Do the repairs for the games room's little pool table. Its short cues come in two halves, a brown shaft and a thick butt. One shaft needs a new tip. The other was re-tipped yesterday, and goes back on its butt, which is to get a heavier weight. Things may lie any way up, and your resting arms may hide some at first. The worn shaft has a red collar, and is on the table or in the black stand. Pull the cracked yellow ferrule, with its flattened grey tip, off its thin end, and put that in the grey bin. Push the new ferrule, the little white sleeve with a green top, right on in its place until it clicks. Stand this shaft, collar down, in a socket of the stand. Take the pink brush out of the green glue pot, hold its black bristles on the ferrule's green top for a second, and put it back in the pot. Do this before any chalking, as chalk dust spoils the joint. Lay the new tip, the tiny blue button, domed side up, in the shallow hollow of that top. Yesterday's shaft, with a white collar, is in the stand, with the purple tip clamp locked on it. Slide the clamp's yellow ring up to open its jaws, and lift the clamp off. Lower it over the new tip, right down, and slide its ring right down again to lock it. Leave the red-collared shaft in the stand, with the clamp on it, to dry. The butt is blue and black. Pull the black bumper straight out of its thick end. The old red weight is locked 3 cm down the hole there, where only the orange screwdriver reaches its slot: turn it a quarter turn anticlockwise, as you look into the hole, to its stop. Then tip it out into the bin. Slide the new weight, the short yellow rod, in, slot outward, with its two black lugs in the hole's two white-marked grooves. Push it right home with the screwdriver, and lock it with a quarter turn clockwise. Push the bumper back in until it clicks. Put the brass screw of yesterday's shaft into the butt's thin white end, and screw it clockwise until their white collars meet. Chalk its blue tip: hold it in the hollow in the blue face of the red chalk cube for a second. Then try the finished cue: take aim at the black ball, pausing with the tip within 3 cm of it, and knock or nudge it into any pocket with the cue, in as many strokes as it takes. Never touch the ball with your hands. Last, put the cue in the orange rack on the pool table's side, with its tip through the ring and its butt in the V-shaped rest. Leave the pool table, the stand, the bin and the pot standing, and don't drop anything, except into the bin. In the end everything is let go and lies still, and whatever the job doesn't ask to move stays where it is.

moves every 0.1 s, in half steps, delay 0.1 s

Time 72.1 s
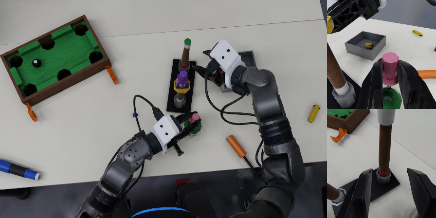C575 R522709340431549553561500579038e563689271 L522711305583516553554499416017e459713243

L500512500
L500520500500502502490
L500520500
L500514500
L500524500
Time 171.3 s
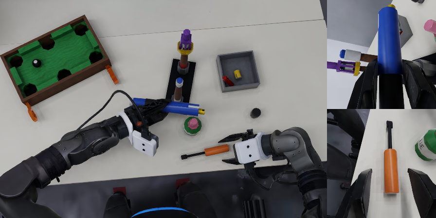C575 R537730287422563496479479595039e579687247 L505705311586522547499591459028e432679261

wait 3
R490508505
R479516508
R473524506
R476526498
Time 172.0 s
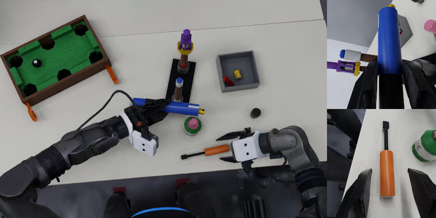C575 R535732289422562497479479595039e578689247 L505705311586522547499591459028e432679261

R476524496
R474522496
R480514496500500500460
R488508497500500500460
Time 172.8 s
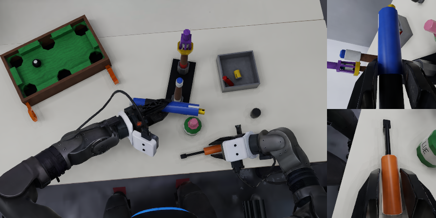C575 R531735289422563498481479596020e577691248 L505705311586522547499591459028e431679260

R497488494 L475498484500496498490
R496474496 L448494469502492498490
R498464498 L443490461504492498490
R496452504504502502490 L449478463510488497490
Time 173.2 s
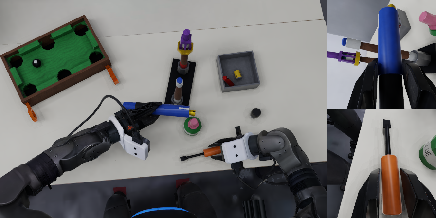C575 R531733288423564497479480596020e578689247 L496705308582522552502591460028e428676255

R498446502508502503490 L442474473514480497490
R496456504508502503490 L455480484510482499490
R492452501522504504490 L477456484510482499490
R492446497536506503490 L485432483512478499490
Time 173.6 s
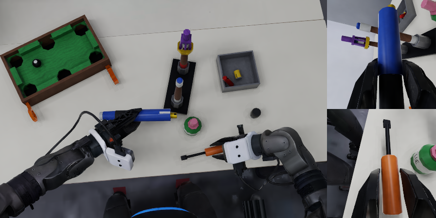C575 R531727287423564500480476595020e581683244 L488700304576517562506594467028e423671247

R494434497548506502490 L487448487508482499490
R490430505554504503490 L501478490502494498490
R493428511554504503490 L504500496
R495430516554502501490
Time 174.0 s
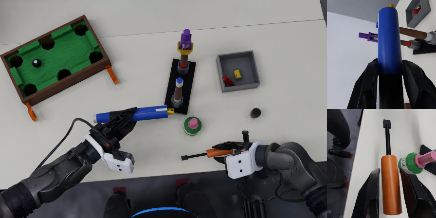C575 R531718285424562520485453587020e584676236 L486693303571514569509595471028e422667243

R498430522556502501490 L500504498
R502432524556502499490 L500504498
R506436529554502499490 L500504498
R510440529552502498490 L500504498
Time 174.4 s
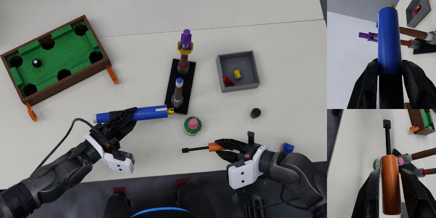C575 R532708288425553539487429569020e584674230 L486693303571514569509595471028e422667243

R511444531552502498490e492532479
R513450531550502498490e491534485
R513452535548500500490
R517458540546500500490
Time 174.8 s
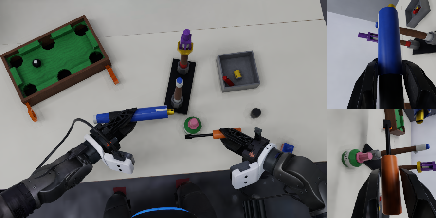C575 R533699294425538554487411545020e582679228 L486694303571514569509595471028e422667243

R516460544546498502490
R514466543544496502490
R510482527528498502490
R504492522524496504490
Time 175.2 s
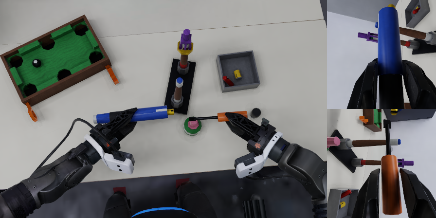C575 R535692302423522560487403519020e581684232 L486694303571515569509595471028e422667243

R498490522526494506490
R496490524526494506490
R493500513520496506490
R489502507516496505490
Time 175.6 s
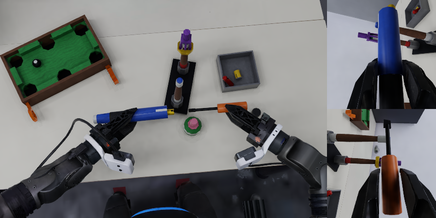C575 R534690305421510560490401504020e580689236 L486694303571515569509595471028e422667243

R486502503514496505490
R486502503514496505490
R484502501513496507490
R484500501514496505490
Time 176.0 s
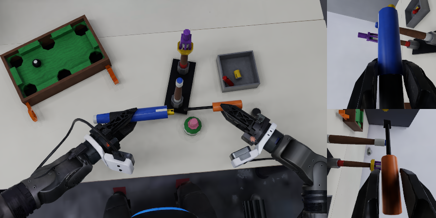C575 R531691306419503559494400495020e577693237 L486694303571515569509595471028e422667243

R490500501508496503490
R496498500
hold
R500496500
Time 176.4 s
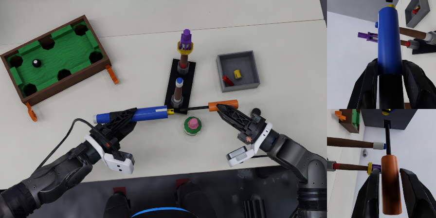C575 R530691306418500558494400492020e576695238 L486694303571515569509595471028e422667243

R500496500
R500496500
R500496500
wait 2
R498502500486498503490
R496508502472496504490
R498508502476496504490
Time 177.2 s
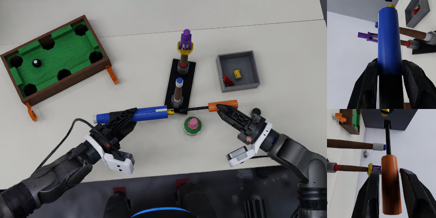C575 R529692306417504556495400499020e577693239 L486694303571515569509595471028e422667243

R500504502488498503490
R494502501
R486500499
R480498498
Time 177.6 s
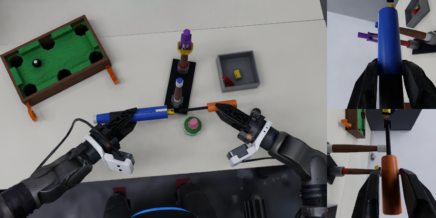C575 R528692306417506555495400504020e578692239 L486694303571515569509595471028e422667243

R478498498
R478496498
R476494498
R472496496
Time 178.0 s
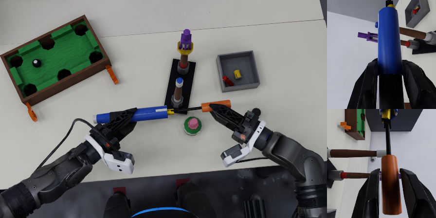C575 R525692306417506555495400504020e577693239 L486694303571515569509595471028e422667243

R468498495
R466500495
R466502495
R468504495
